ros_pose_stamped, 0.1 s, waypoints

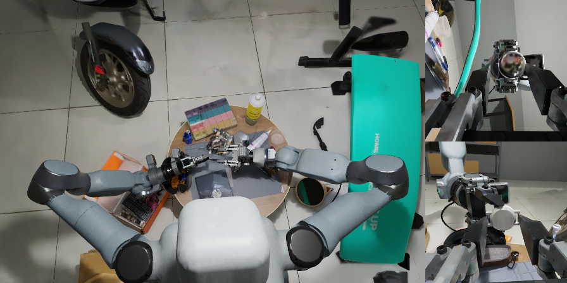R 363 -6 180, 15 99 -6, 98 -14 11, 35. L 360 10 176, 26 -96 10, -10 7 99, 36. Camera 27 14 1258, 34 -2 -94, -8 -100 0
right_pose: {position: {x: 0.3631, y: -0.0059, z: 0.1805}, orientation: {x: -0.525, y: -0.504, z: -0.544, w: 0.418}}
right_gripper: {position: 0.0345}
left_pose: {position: {x: 0.3602, y: 0.0099, z: 0.1764}, orientation: {x: 0.668, y: 0.066, z: 0.126, w: 0.730}}
left_gripper: {position: 0.0361}

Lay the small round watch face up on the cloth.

right_pose: {position: {x: 0.3636, y: -0.0061, z: 0.1801}, orientation: {x: -0.524, y: -0.504, z: -0.544, w: 0.418}}
right_gripper: {position: 0.0280}
left_pose: {position: {x: 0.3608, y: 0.0095, z: 0.1788}, orientation: {x: 0.671, y: 0.063, z: 0.128, w: 0.728}}
left_gripper: {position: 0.0230}
